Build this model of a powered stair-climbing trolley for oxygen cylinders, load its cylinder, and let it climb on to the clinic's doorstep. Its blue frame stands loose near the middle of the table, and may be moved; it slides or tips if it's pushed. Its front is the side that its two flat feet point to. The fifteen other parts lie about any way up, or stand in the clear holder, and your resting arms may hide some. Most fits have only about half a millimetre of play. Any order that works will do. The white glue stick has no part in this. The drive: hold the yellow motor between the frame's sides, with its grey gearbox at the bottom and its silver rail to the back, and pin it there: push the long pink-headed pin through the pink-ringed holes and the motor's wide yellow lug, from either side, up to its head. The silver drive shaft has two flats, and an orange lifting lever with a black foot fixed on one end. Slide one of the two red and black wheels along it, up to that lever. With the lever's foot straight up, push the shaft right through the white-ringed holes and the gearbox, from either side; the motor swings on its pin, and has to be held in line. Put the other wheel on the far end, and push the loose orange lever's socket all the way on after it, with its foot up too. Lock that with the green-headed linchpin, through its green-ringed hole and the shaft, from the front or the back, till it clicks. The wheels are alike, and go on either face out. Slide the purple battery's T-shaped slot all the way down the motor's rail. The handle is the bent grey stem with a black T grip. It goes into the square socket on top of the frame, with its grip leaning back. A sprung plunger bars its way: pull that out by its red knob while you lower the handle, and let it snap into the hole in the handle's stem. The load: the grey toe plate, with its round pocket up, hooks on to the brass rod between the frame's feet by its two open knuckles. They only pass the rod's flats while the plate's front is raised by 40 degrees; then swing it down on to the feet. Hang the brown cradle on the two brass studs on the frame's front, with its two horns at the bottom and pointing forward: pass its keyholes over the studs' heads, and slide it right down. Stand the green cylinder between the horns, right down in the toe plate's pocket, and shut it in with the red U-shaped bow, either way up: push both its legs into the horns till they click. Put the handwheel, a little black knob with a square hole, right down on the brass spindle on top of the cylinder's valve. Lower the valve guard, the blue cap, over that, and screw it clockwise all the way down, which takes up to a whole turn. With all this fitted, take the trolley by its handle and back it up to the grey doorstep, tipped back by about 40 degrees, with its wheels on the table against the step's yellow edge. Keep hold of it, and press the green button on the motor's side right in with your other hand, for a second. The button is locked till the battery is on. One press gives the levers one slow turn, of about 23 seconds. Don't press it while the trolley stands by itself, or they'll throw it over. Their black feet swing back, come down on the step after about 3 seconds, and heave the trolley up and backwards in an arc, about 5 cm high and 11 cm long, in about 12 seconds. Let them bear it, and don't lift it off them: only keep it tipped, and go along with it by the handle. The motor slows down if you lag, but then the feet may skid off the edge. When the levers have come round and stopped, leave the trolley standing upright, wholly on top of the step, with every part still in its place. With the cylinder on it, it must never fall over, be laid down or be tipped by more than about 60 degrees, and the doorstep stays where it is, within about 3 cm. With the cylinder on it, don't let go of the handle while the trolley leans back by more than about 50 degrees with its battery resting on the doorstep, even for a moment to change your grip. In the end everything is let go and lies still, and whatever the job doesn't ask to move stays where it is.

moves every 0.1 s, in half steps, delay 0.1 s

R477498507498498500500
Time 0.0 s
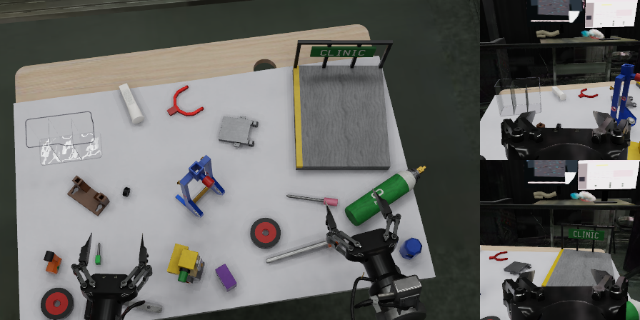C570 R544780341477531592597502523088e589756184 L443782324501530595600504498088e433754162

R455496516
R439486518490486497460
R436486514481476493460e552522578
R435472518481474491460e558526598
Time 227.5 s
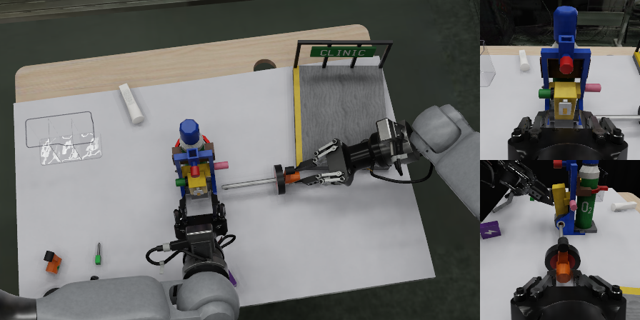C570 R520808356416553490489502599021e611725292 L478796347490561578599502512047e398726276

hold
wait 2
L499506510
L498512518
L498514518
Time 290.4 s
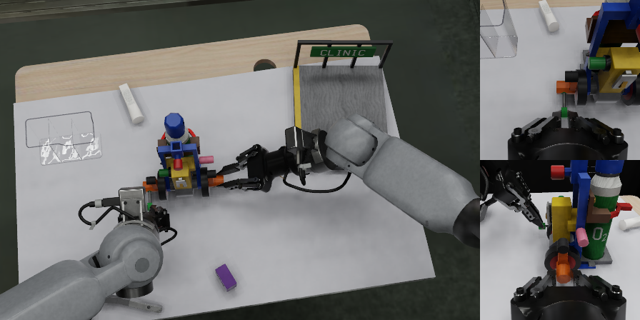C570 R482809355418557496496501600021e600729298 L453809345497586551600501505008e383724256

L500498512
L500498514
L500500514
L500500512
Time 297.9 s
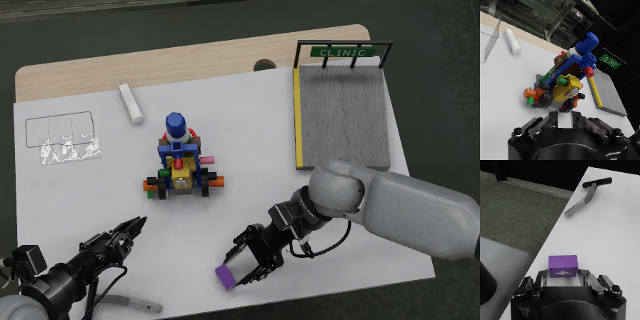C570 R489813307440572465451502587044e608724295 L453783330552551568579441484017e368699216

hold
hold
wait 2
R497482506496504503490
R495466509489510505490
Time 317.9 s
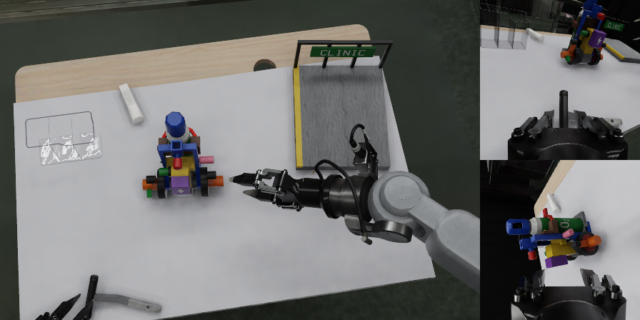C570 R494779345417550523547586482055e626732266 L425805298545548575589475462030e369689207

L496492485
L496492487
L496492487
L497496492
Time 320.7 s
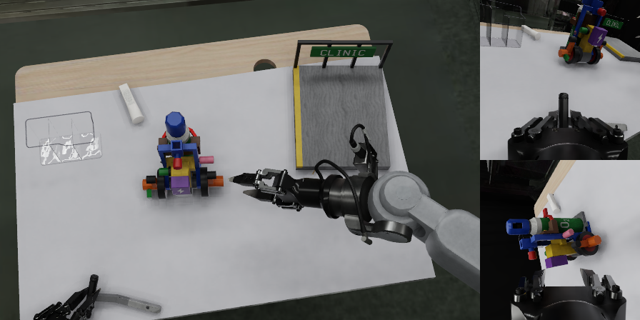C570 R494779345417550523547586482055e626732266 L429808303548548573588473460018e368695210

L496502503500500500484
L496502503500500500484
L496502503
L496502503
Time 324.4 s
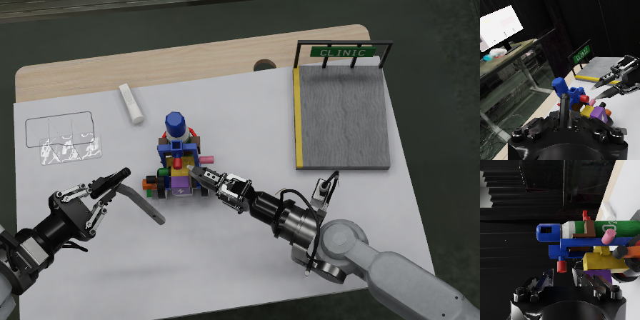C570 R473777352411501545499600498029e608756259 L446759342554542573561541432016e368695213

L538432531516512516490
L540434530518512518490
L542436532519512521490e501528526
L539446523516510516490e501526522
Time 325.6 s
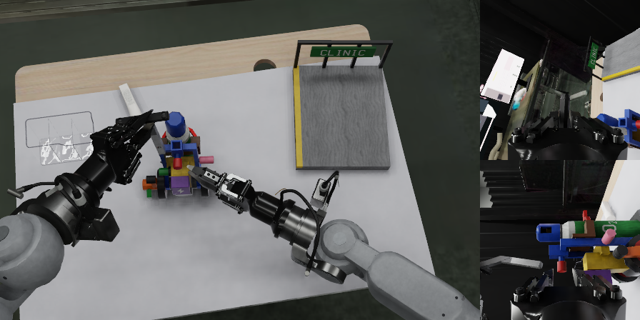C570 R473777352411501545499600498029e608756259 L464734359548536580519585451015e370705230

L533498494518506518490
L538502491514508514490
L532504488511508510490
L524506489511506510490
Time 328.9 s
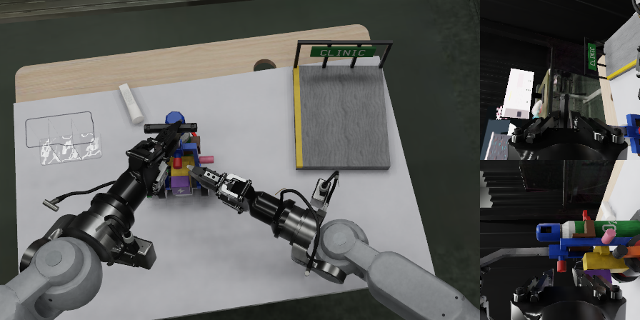C570 R473777352411501545499600498029e608756259 L473740357548525584504595469015e371710234

L498524500
L500500500500500500490
L500500500500500500490
hold
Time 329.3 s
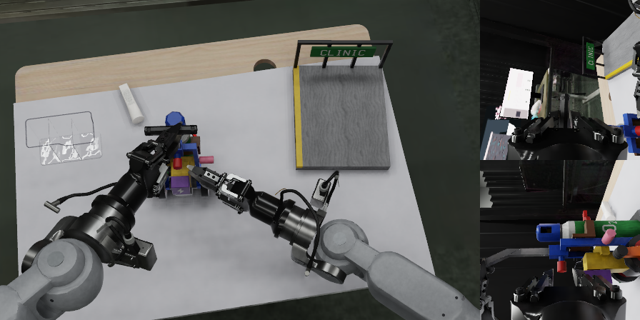C570 R473777352411501545499600498029e608756259 L473742357547526584504595469015e371710234

L500504500
L500504500
L500506498
L500506498
L500508498
L498508500
L498510500
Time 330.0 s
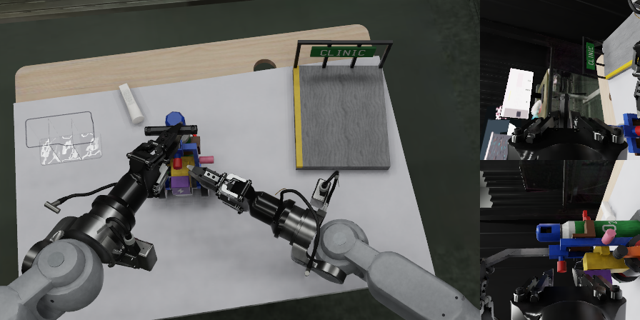C570 R473777352411501545499600498029e608756259 L473742357547526584503595469015e371711234

L500512502
L500510502
L500506500
hold
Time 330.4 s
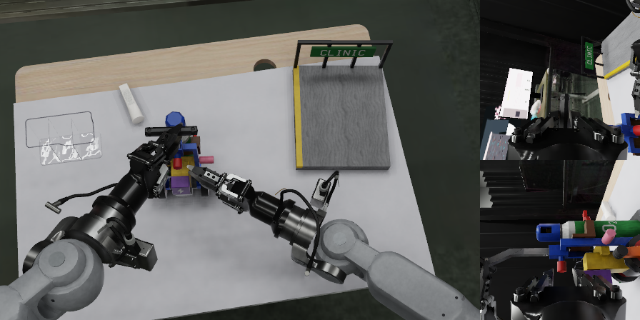C570 R473777352411501545499600498029e607757260 L473743357547526584503595469015e371711234

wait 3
R485500506
R474498511
R479498509
R485502508
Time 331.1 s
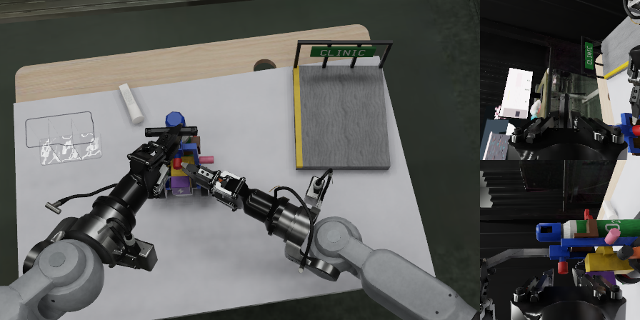C570 R470776354411500545499600498029e605758261 L473744357547526584504595469015e371711234

R485504508
R483500508
R487502506
R494502501500498500471
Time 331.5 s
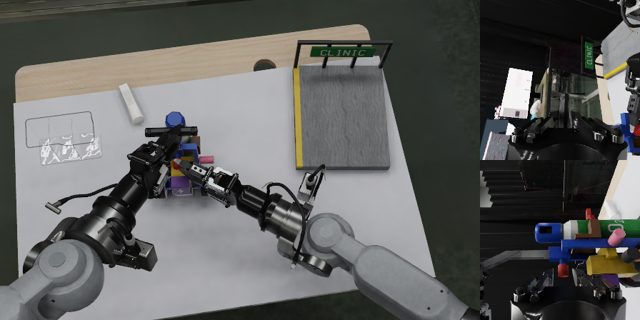C570 R467776356411500545499600498029e603759262 L473744357547526584504595469015e371711234

R498502500500498500471
R500502500500500500482
R500502500500500500486
R500502500500500500486
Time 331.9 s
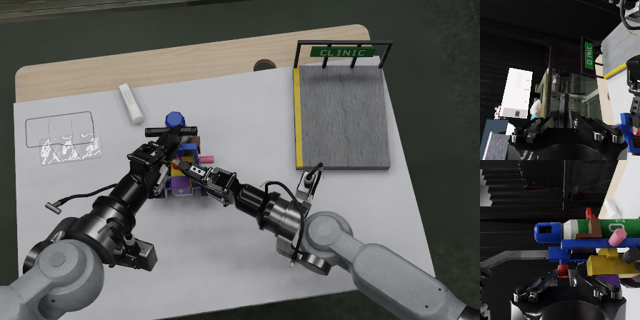C570 R466776356411500545499600498016e602759263 L473744357547526584504595469015e371711234

R500502500500500500486
R501502494
R500502488
R500500482
R500500484
R499500490
R499500494
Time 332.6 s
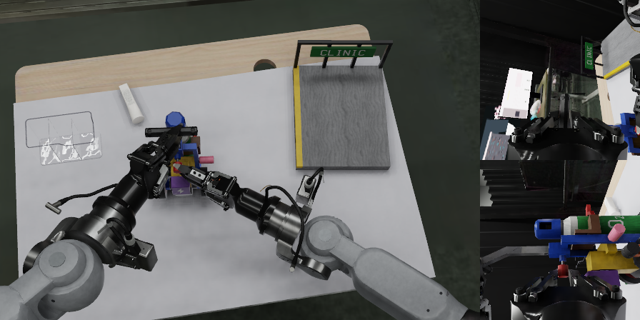C570 R466776354411500545499600498016e603759262 L473744357547526584504595469015e371711234

R499500496
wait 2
L500506500
L498512500
L498514500
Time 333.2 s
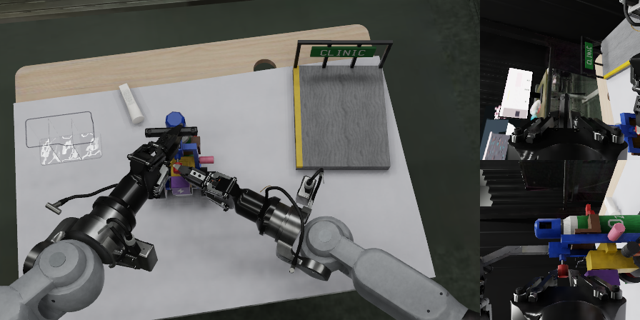C570 R466776354411500545499600498016e603759262 L473745357548526584504595469015e371711234

L498514500
L498514500500498498490
L498514500
L500510500
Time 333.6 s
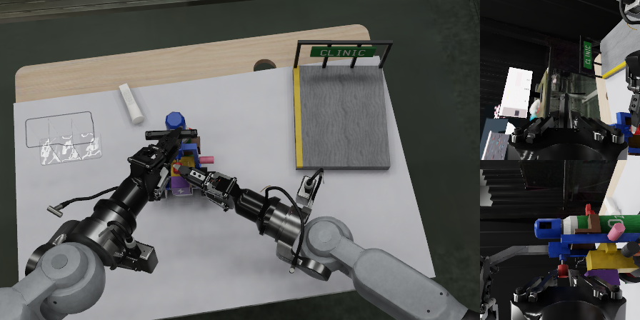C570 R466776353411500545499600498016e603759262 L473747357547525584505595469015e372712234

hold
hold
hold
R500500498500500500514
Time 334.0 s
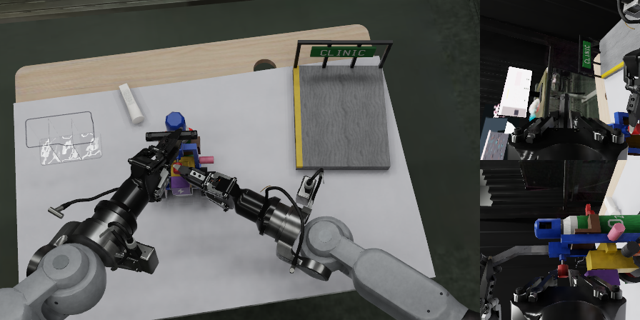C570 R466776353411500545499600498016e603759262 L473748357547525584505595469015e372712234

R500500498500500500510
R500500500500500500508
R503500506
R505500507
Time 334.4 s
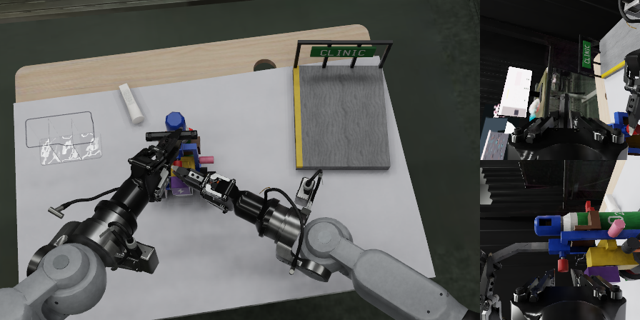C570 R466777353410500544499600497024e603759262 L473748357547525585505595469015e372712234

R505500507
R505500507
R505500507
R505500507
R503500506
R503500504
R503500504
R501500504
R501500504
R501500504
R501500504
R503500504
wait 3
L500506500
L500512500
L500512500
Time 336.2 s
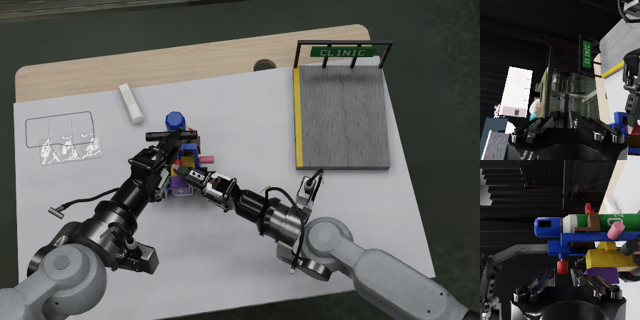C570 R466776353410500545499600498024e603759262 L473748357547525585505595469015e372713234

L500512500
L500510500498500502490
L500512500
L500510502
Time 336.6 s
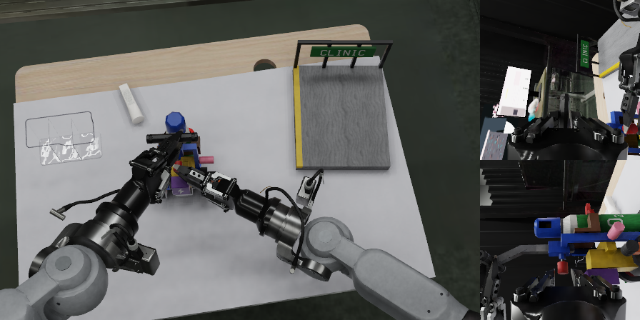C570 R466776353411500545499600498024e603759262 L473750357547526584504595468015e372713234

L498508502
L498508500
L500510500
L500510500
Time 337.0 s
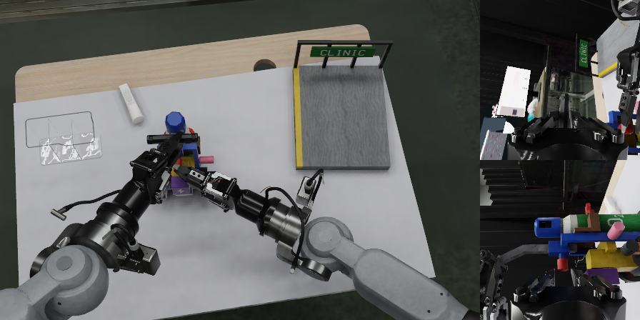C570 R466776353411500545499600498024e603759262 L473751357547526585504595469015e372713235

L498510500
L498510500
L498510500
L498510500
L498510500
L498510500
L498510500
L498510500
L498510500498500500514
L498510500498500500512
L498510500498500500509
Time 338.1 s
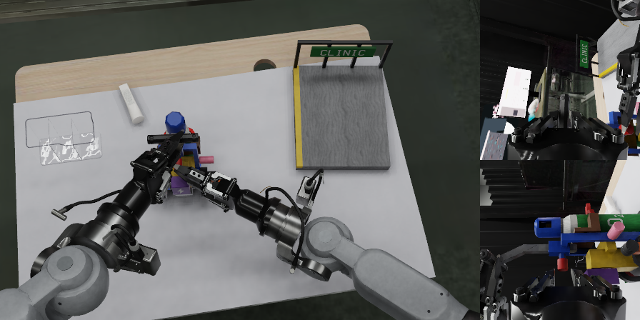C570 R466776353411500545499600498024e603759262 L473752357547526584504595468024e372714235

L496504503
L496502503
L496502503
L496502503
R522500487 L482494482
R546500474500498498500 L471488460
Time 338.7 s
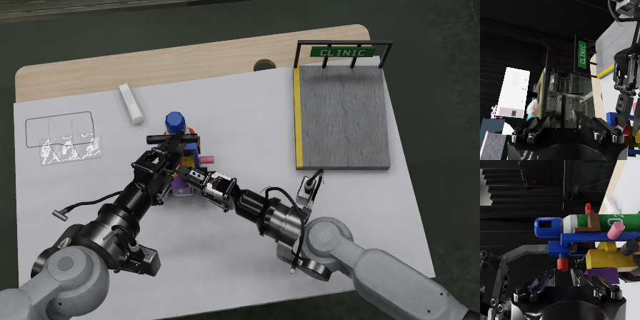C570 R468776352411500545499600498024e606757261 L472752356547526584505595468026e371712233

R556502473508492485500 L472488466489508492500
R551496479517486476500 L478492481478518485500
R548494486520486472500 L467486506478518485500
R546496486520486472500 L466486514480516487500
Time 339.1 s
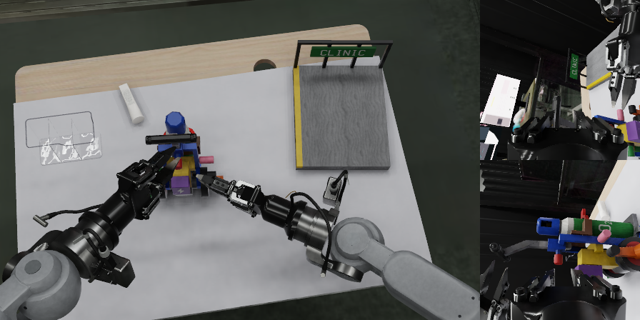C570 R480778348408510539514599507024e616749260 L469751349560532574509589455026e369706227

R544494486520484472500 L470488516480516485500
R546496486518484470500 L472490516478516485500
R546496488520484470500e534456499 L473492519478516485500
R544496490520484470500e531458498 L477490519480518483500
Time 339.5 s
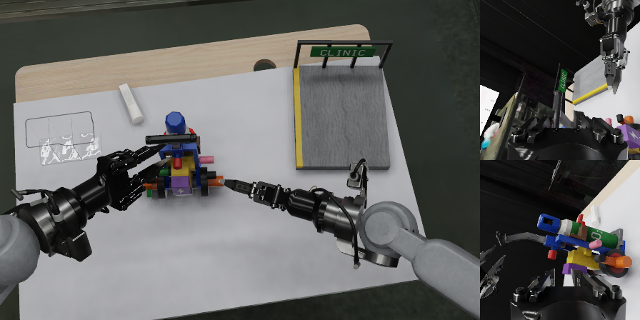C570 R490778345408525530533591524024e625738261 L466750350573536558511578438026e370706229

R545494494520486472500 L477492521480518483500
R547492494522486473500 L477494521478516483500
R541494493520486474500 L479492521480516485500
R535494493517488478500 L481494520483514488500
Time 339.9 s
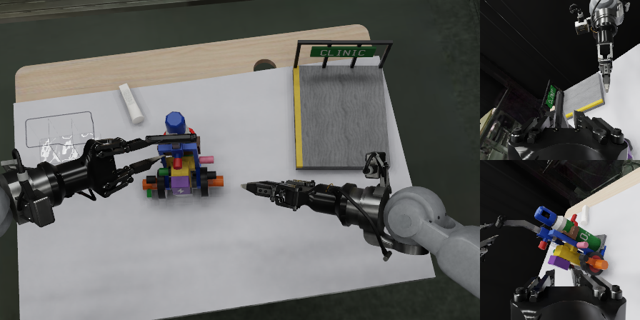C570 R500778344412540526548578540024e630729260 L464749351585534540509565425026e371709237

R525496495512490483500 L483494518487508490500
R519498492510492487500 L488498513489508492500e513522526
R515500494508494489500e511466508 L491498507491508493500e513522524
R515502492506494489500e511466508 L493496509493504493500
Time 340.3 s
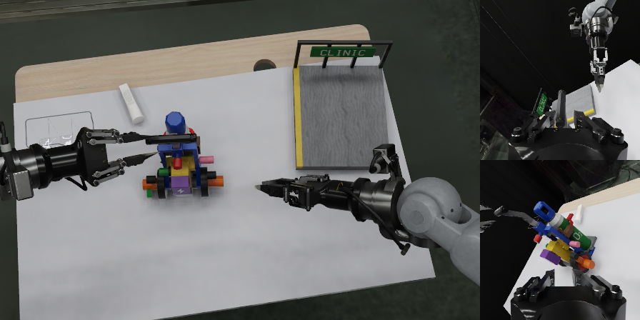C570 R505778344416547525553569549024e633724260 L463749352590531530507557419026e374712244

R513500494507494491500 L491498507493504495500
R511500493507494493500 L493496505493506493500
R509502493505496493500 L493496509495504493500
R504500497503498494500 L491498509487510490500
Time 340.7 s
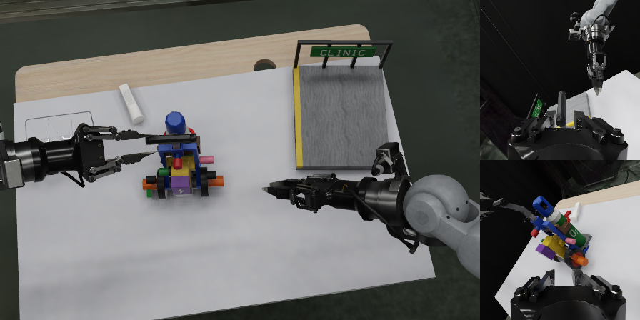C570 R508778343418551525556563554024e634719261 L462749353592529525507553415026e376715248

R499500496 L489496507480518485500
R499500496e503486506 L488496513487508490500
R499500496e503486506 L490498515
L495496505
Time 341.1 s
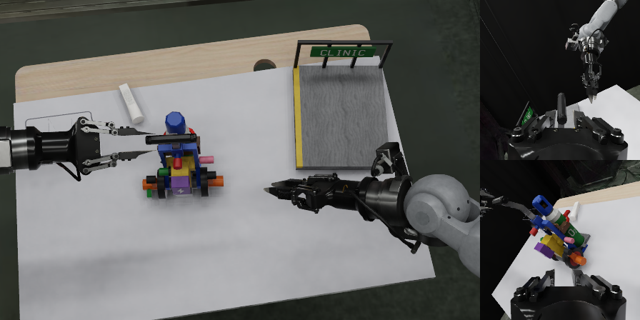C570 R508778343418552525556562554024e635718261 L461749353596524515503544410026e379717254

R497500496 L496496503
R497500496 L496496503
L496496503
L496498501
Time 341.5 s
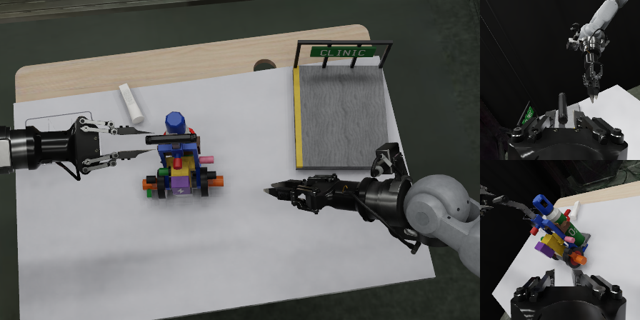C570 R508778343418552524556562554024e635717262 L461748354596524516503544410026e379717254

hold
hold
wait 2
L518502502
L531506506
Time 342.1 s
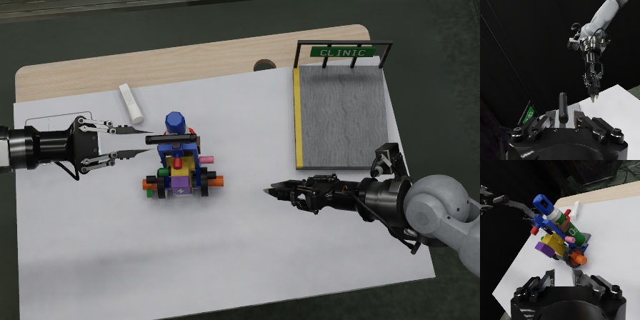C570 R508778343418552524556562554024e635717262 L461748354596524517505544410026e379717254

L538508501502504500500
L527506497
L520506499
L520506499
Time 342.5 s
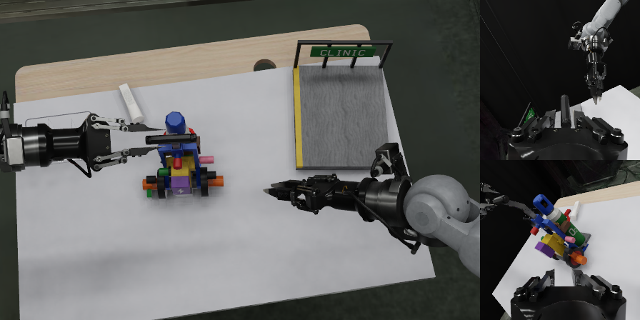C570 R508778343418552524556562554024e635717262 L466749355596524516504545411026e380718256

L523506497
L520508499
L520508499
L521508497
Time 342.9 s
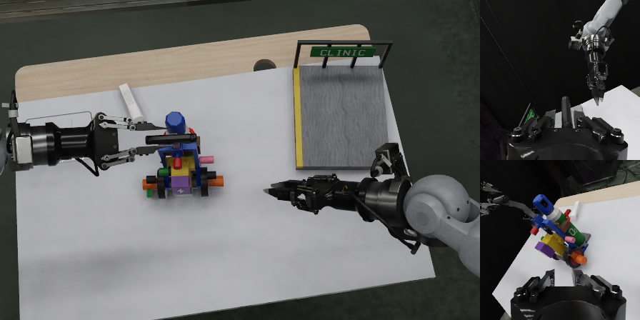C570 R508778343418552524556562554024e635717262 L469750356596524516504545411026e381718257

L515506496
L509506495498502500474
L506506497498502500474e504512501
L504504499500502500485e504512501
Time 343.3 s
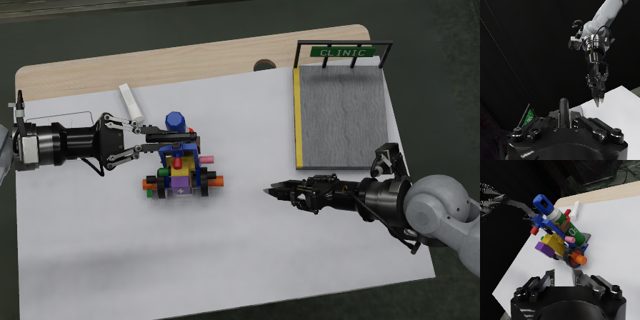C570 R508778343418552524556562554024e635717262 L470750356596524515503545411015e381719257

L504504499500500500486
L504504499500500500486
L504504497500500500486
L504504497
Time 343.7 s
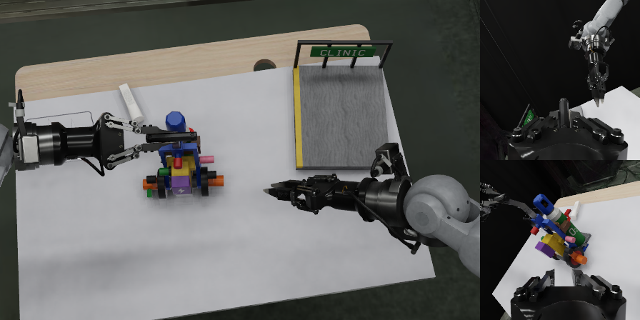C570 R508778343418552524556562554025e635717262 L470750356596524516504545411015e382720257

L504504497
L504504497
L504504497
L503504496
L502504498
L502504498
L502504498
R520502519 L506492503500494500490
R538502535 L509478507500486500490
R555506554 L515478510500478500490
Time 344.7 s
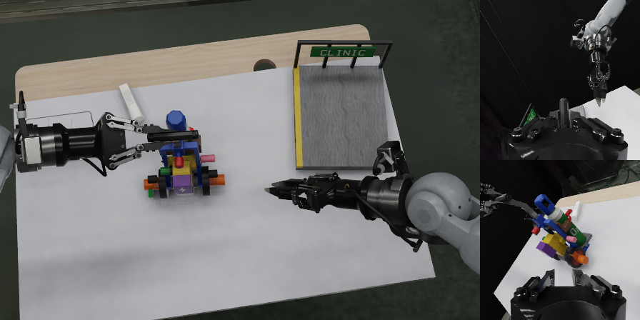C570 R511778345418552523555563555025e635717262 L471750357595524521508544411015e380719254

R557504558 L517480512502474498490
R549502553 L519482509503478496490
R549502553 L520480513503476496490
R549500555e495490520 L522478519504472499490
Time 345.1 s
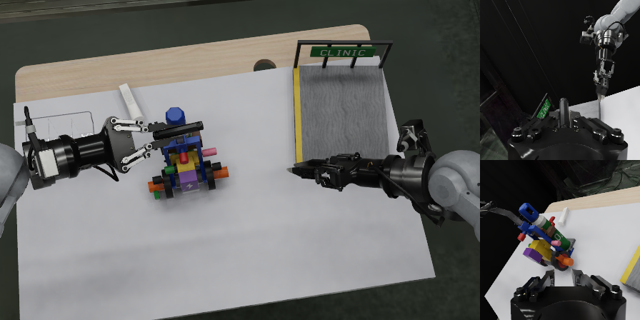C570 R520778354418552523555563555025e634716264 L474749360589525539526544414015e377718248

R547500555e495488522 L520478515504478499490
R547504553 L522476515504478499490
R549506553 L525474524504472497490
R546504550 L526476518504478497490
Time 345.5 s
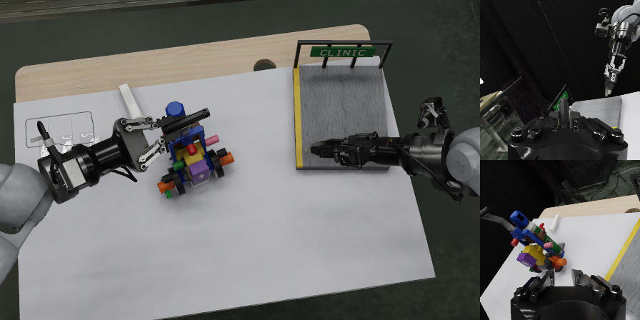C570 R530778365418552524555563555025e633715267 L477749364579525556542544421015e376718244

R547504553 L528474518504478499490
R547504555 L527472528504472499490e511524506
R546504552e486490532 L530474520504478497490e513528508
R526504530e493482523 L533474527504474497490
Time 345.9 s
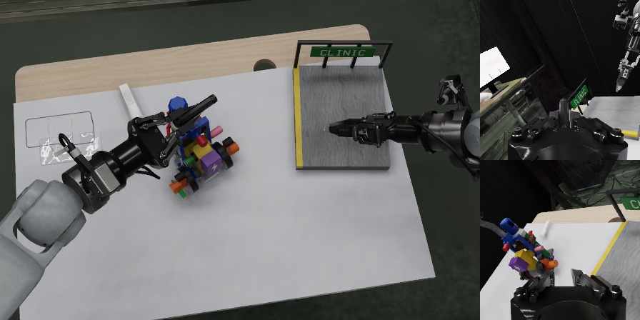C570 R538778375418552524556563555025e631716271 L482748368567525569556544430015e378722246

R511504511 L535472537504466499490
L546474534504464499490
L546474534504464497490
L548474537504466497490
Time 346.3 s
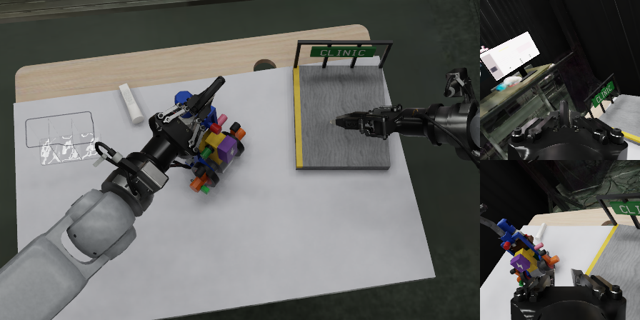C570 R540779376418552524556562554025e630713274 L487747377545525586573546449015e386732253

Re501484508 L547476539504464497490
Re501480510 L547476539503464496490
L545476540503464496490
L529476528504478497490e557510554
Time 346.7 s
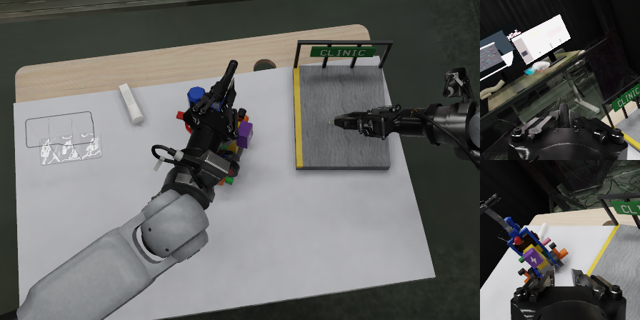C570 R539779376418552524556562555025e630712275 L495747384519526595584546470015e403743266

L523478525505480495490e548494551
L516478532504476501490
L526480530504478499490
Re501484508 L517478520504488499490
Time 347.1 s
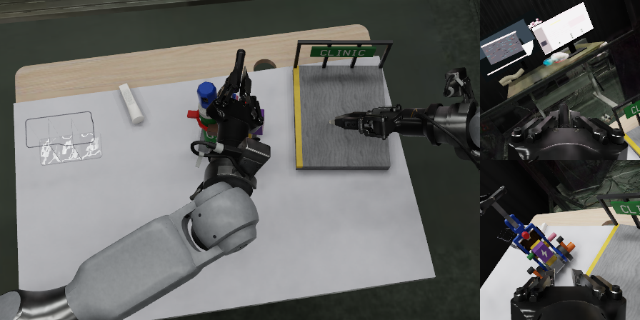C570 R539779376418552524556562554025e630711275 L500747388505525597588545483015e415745275

Re501480508 L512478518504488499490e525474540
L508478519504486501490e527472542
L514480518504488501490
L510480517504488499490
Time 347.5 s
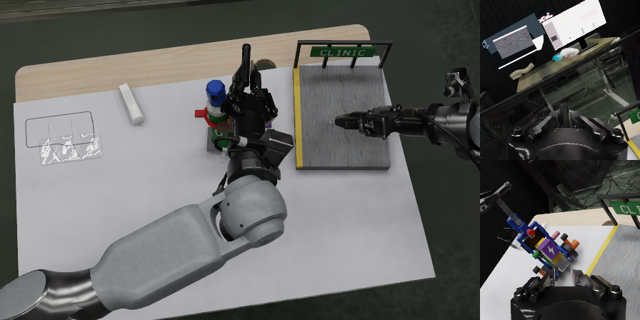C570 R539779376418552524556562554025e631709276 L502747390497526597589545491015e423743282

L508480517504488499490e528476532
L508480517504488499490e523466537
Re499486506 L510480515504492501490
Re499486508 L507480511
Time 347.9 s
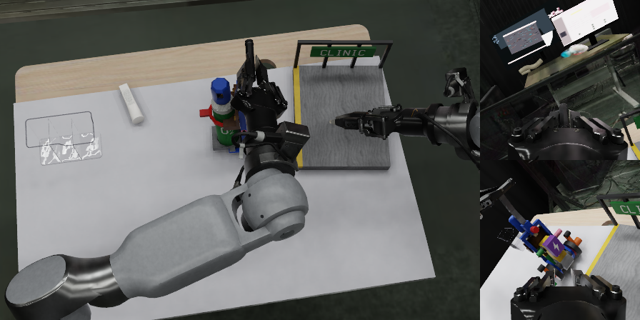C570 R539779376418552524556563554025e631708276 L504747392490525596589545497015e428741286

L499480508e500484512
L497480506e497484510
L499480506
L497480506
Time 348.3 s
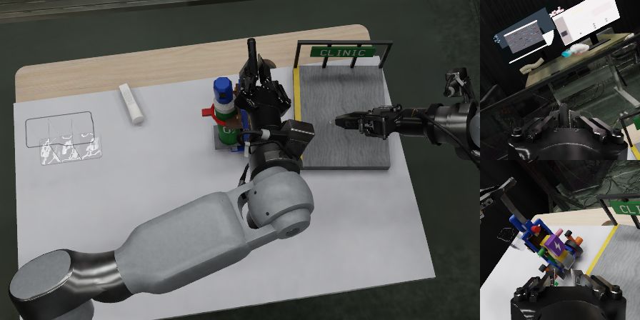C570 R539779376418552524556562554025e630707276 L505747393490526596589545498015e429740287

L497480506
L497480506
L497480506
L501482510
L502484516
L504490515e497462524
